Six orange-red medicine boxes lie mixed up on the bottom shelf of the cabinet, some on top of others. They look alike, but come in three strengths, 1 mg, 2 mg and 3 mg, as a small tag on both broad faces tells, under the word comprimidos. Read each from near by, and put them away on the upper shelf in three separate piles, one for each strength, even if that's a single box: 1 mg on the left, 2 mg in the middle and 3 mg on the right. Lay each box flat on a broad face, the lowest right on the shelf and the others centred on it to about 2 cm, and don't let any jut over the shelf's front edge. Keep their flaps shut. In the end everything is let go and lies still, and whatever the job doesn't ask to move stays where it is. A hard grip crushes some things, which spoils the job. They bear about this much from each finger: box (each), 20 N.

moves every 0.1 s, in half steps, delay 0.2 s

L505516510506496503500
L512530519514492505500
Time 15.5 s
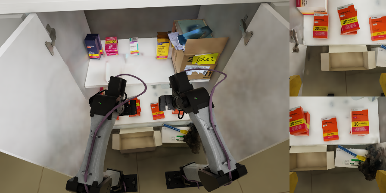C555 R529656350494586550600502507094 L469659343496588547599499510095

L519548534524488506500
L520546548538484505500
L513528553542482504500
L513524563546480502500
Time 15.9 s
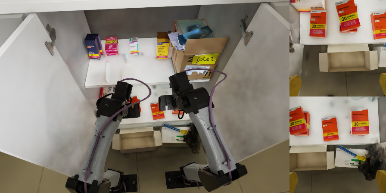C555 R529656350494586550600502507094 L473668344494588547599502510095

L514524569548480502500
L516536570550480502500
L509514557540482501500
L507508559542482500500
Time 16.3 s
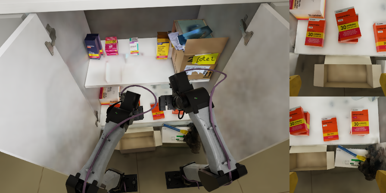C555 R529656350494586550600502507094 L476679349489581557599503515095

L509508563542482500500
L513538563540484503500
L508526549532486503500
L507526553532486501500
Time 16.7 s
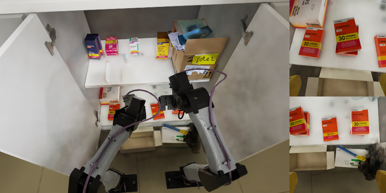C555 R529656350494586550600502507094 L478687356484572567598503520095

L507524557534486501500
L509542561532486501500
L506530549526488500500
L506520547526490500500
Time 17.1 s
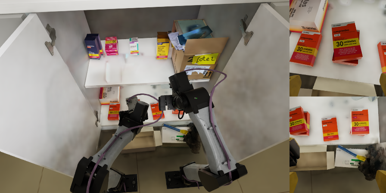C555 R529656350494586550600502507094 L480697362480566573597503524095

L506508545528490498500
L506514541524490500500
L503520534520492502500
L501512530518492500500
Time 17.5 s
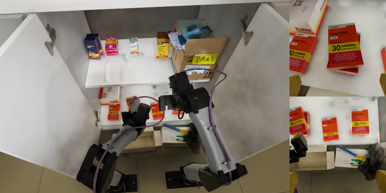C555 R529656350494586550600502507094 L481705367477560576596503526095

L500498524516494499500
L498496520514494499500
L499498516514494501500
L497506516512494503500
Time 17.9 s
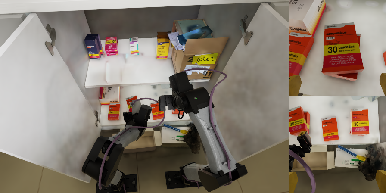C555 R529656350494586550600502507094 L482709370476557579596501528095

L497512514508494503500
L497508514508494503500
L497504514510494503500
L497500510510494503500
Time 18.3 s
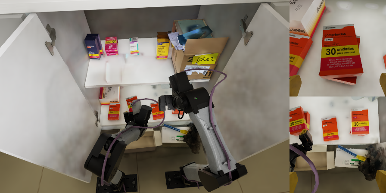C555 R529656350494586550600502507094 L482711372476555580596500529095

L495498508508496503500
L495494506506496503500
L496494504506496503500
L496496504504496502500
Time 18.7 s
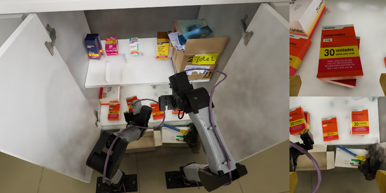C555 R529656350494586550600502507094 L482712373475554581596500529095

L494496503504496504500
L496498502
hold
hold
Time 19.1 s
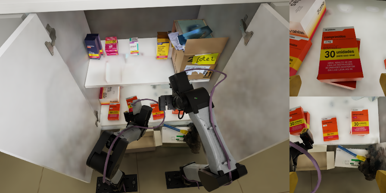C555 R529656350494586550600502507094 L482712373474552581595500531095

hold
hold
hold
hold
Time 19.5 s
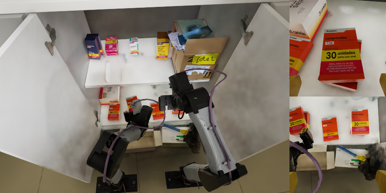C555 R529656350494586550600502507094 L482712373473551581595501531095

R511518509506502497500 L497510514
R523534518515504493500 L494520528
R536550529525504494500 L491532539
R545546542534502497500 L492530549
R546536552542500500500 L495518556507500493500
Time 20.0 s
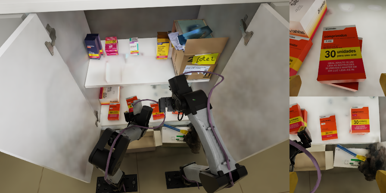C555 R530662350496587550600501507094 L481715374472552580595503531095

R539532560544496502500 L501506552509502491500
R531532563544494502500 L504502545511502491500
R526534565544492502500 L505504539509504493500
R515512554538492501500 L505500531507504493500
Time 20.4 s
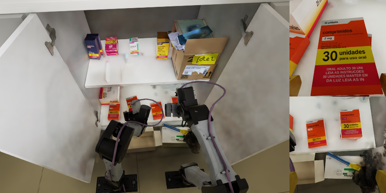C555 R539674354499580559600499503094 L479722379470554579594505532095

R513512553538492501500 L504498528506502495495
R513514557538492501500 L504496526507502493495
R521534556538494501500 L504500526506502495495
R514520545530494501500 L502500522505502494495
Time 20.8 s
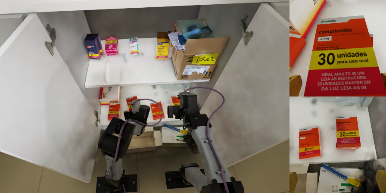C555 R543684359498573569600499504094 L479725381471553580595504532091

R510516549532492501500 L502496520505502494495
R509518555532492501500 L504488518505502494495
R515542556530494501500 L504488518505502494495
R510530545524496500500 L505488516505502494495
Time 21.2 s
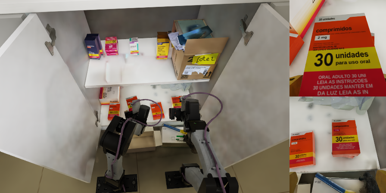C555 R547693363496566575600500505094 L479727382471553580595504532084

R508524547526494500500 L503488516505502494495
R509518553532494501500 L503492514505502494495
R514530551530496501500 L501496508502502496495
R510532545524496500500 L502498504
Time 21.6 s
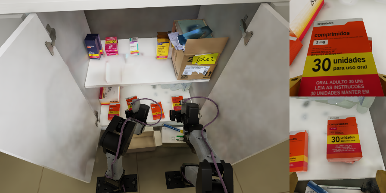C555 R549704368495562579600500506094 L479725383472552581595502532078

R508514547526496498500
R504488541528496498500
R503476530524496498500 L500498500500500500508
R500470522518498498500
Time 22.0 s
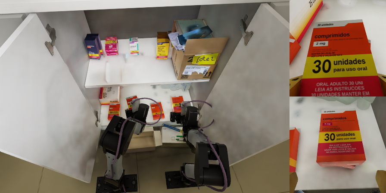C555 R551715371495558581600501506094 L479725384474552581595500531077

R500474518514498499500
R501482512508498499500
R499486510506498499500
R499490506 L500484498
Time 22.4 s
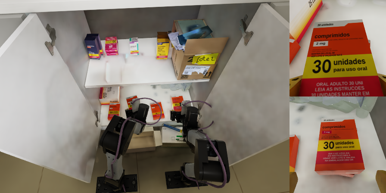C555 R551713374494553585600500507094 L479725384474552581595500531077

R501492506 L502470496
R502494504 L508448475
R502494504 L512430455
R500496504 L510436459
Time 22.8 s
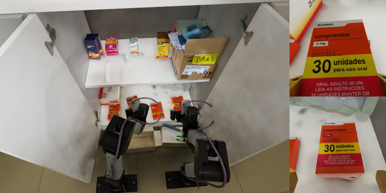C555 R551712374494551586600500507094 L479725384473553581595501531077

R500496504 L507446444
R500496504 L498464430494496503500
R500496502 L495464415490496505500
L495448415494498503500
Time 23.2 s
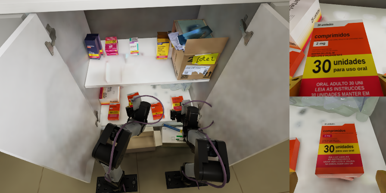C555 R551711374494551586600499507094 L482712381476549584596498529077

L493442419496498504500
L487448419494498503500
L487454417492498505500
L487456419489498507500
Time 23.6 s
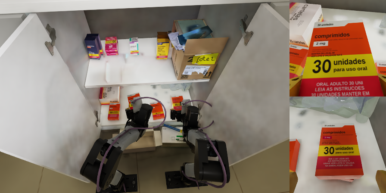C555 R551711375494551586600499507094 L484700371478549585596497526077

L489454421489498507500
L490444431492500505500
L491428439494500503500
L491422445496500504500
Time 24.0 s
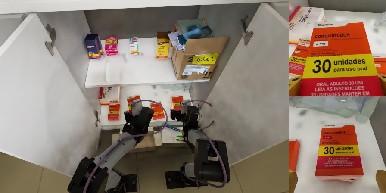C555 R551711375494551586600499507094 L485691361480550584597499523077

L492422451495502506500
L492424457494502505500
L491426461493504507500
L495422467494506505500
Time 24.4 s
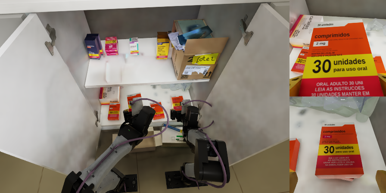C555 R551711375494551586600499507094 L486677355484550585598498520077

L496422472495508506500
L498422476495510506500
L498452478493508507500
L502464482491510507500
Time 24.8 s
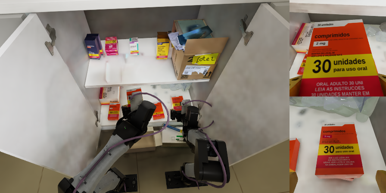C555 R551711375494551586600499507094 L486662353486549586598497517077

L503476484489510509500
L507472489491510507500
L505468488494508505500
L503474488494508505500
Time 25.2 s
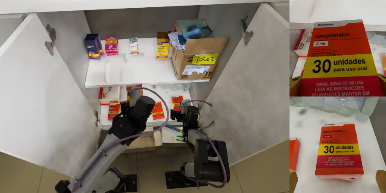C555 R551711375494551586600499507094 L487653352489549586599498514077

L501488490494506505500
L501494490494506505500
L501496490494506503500
L503490490496504504500
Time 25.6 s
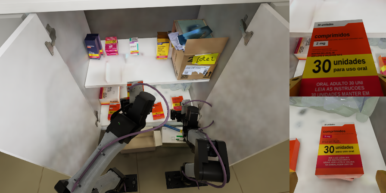C555 R551711375494551586600499507094 L488648352491550586599498511077

L503486492
L501486492498504504500
L499490492
L499496492
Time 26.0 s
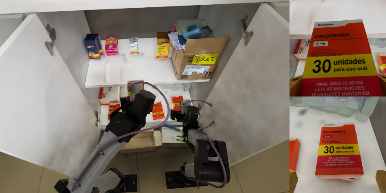C555 R551711375494551586600499507094 L488646351493550586600499509077

L501500492
L501502494
L501504492
L501502494
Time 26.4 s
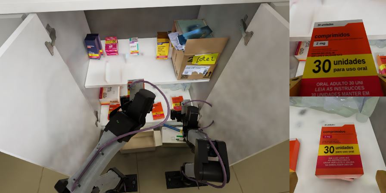C555 R551711375494551586600499507094 L488644351493550586600500508077

L501502492
L499500494
L498500496
L498498496
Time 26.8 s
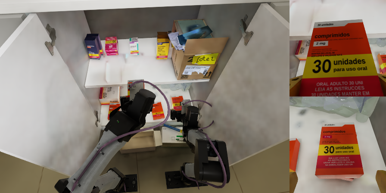C555 R551711375494551586600499507094 L488645351493551586600501508077

hold
L500496498
L500496498
L500496498
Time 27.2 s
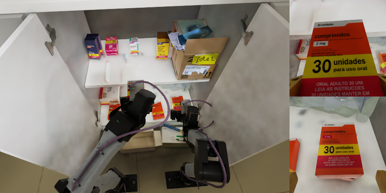C555 R551711375494551586600499507094 L488645351493552585600501508077

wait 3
L496500520
L497502538
L498504566
L500506590
L507506585
R501508512 L508506587502506496500
R500514524 L508500589504506496500
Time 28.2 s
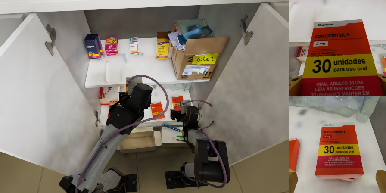C555 R551711375494551586600499507094 L486646359491553584599502510077

R502518528 L504496587504504496500
R501530536 L506500593504504496500
R500536542 L506504595504506496500
R500534544 L504504587504504496500
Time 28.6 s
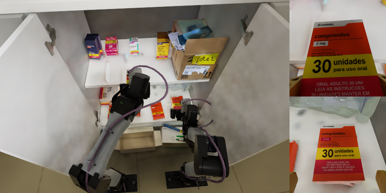C555 R551713377494552585600499507094 L486647370491553584600502509077

R499534538 L502508591504504498500
R497532532 L504510595504504498500
R496524524 L501506576504504498500
R494526518504498500495 L501518560
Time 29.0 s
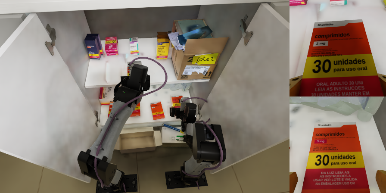C555 R552718383494553585600500507094 L486648382492554584600501509077

R495526516504498500495 L502528542
R493522511504498500495 L501530536
R494518505502498500495 L501542532
R494508503502498500495 L500544526
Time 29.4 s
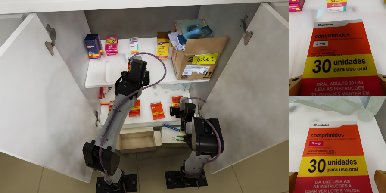C555 R552722386494551586600499507090 L486649389493552585600501508077

R494508501500498500495 L500536522
R494512499498498502495 L500524520
R494512499498500502495 L498524520
R494512497498500502495 L498526518
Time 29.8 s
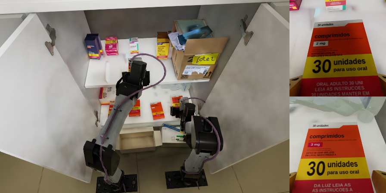C555 R552722387494550586600499507084 L486652391494552585600500507077

R496510498498500500495 L499526514
R498506498498500500495 L499518510498500500514
R500504498 L500510504498500500513
R500504498 L500510500498500500507
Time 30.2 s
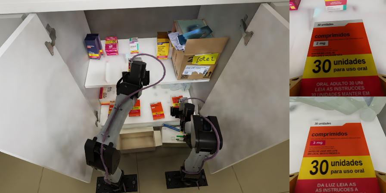C555 R551723387494551586600499508077 L486653393494551586600500507079

R498504498 L500506498
R498504498 L500504498
R498504498 L498504496
R500504498 L498504496
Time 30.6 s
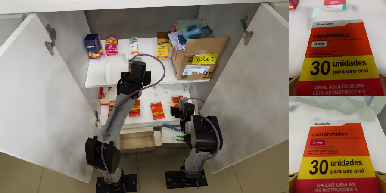C555 R551723387494551586600499508077 L486654394494551586600500507089

R500504498 L498504496
R500488496500500502495 L499486490
R501472492498500502508 L500470482
R502452472 L502460458
R504432452 L504452434
